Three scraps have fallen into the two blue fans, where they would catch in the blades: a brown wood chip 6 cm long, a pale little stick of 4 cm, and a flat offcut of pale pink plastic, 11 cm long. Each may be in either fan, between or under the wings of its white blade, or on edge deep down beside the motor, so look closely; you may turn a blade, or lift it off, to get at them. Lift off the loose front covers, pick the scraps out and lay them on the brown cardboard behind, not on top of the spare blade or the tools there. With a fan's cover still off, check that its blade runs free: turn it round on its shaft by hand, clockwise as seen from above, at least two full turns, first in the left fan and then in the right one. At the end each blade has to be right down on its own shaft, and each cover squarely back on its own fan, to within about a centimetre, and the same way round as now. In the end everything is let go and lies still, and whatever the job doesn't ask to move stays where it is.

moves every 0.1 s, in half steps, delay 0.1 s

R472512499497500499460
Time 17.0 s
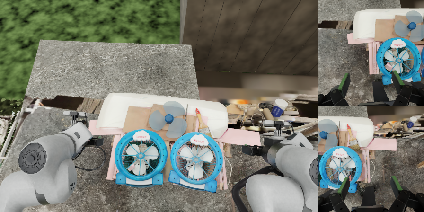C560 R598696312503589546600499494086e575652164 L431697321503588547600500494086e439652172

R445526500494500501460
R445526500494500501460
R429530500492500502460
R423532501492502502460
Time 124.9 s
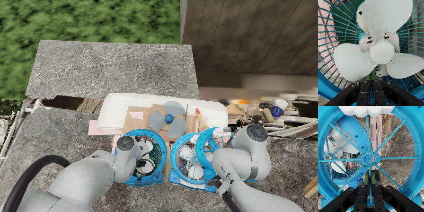C560 R583745311500600500600500499004e572628204 L468780313500600498598500478000e444626246

L452490565
L463494557
L483498564
L500502571
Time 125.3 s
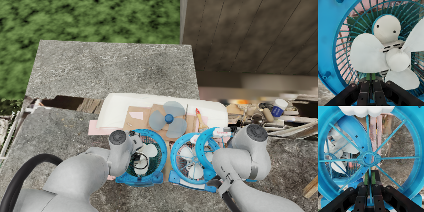C560 R583745311500600500600500499004e572628204 L462779323501600501598500478000e444627249

L512502585
L511504565494504501500
L528504555494504501500
L548504549494504501500
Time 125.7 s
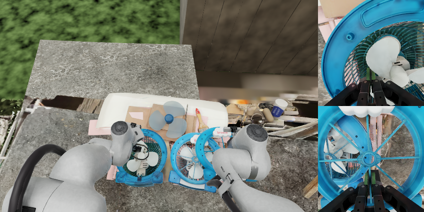C560 R583745311500600500600500499004e572628204 L464779334501600502598500478000e445629256

L566500550494504501500
L560500535494502501500
L573500517494500501500
L581502499494500501500
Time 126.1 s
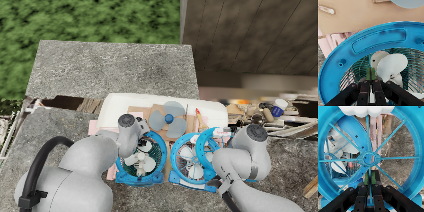C560 R583745311500600500600500499004e572628204 L472779341501600502597500476000e448631261

L594500489494498501500
L575498486494498501500
L567498468
L561498448
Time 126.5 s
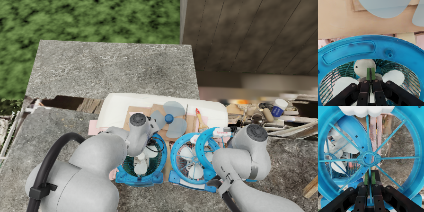C560 R583745311500600500600500499004e572628204 L484779341501600502597499476000e452632263

L564496433
L549494439
L531494424
L512490409
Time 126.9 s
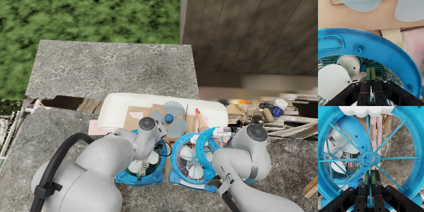C560 R583745311500600500600500499004e572628204 L492780335501600500597499477000e454632262

L503488393
L499484411
L481480415
L461482417
